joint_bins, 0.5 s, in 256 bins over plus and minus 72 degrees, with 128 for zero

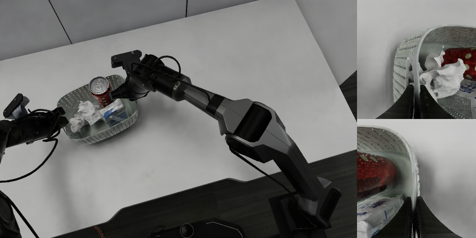R joints 42 138 -121 0 58 31, 417 70 102, 26 25 -93, 21 -96 -20, 3. L joints 12 102 -56 -51 42 33, 378 274 102, 35 -45 -82, 20 -82 53, 4. Camera 20 31 933, 33 -8 -94, -24 -97 0

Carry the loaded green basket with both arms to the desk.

128 128 122 129 134 128 0 128 125 126 131 130 123 0
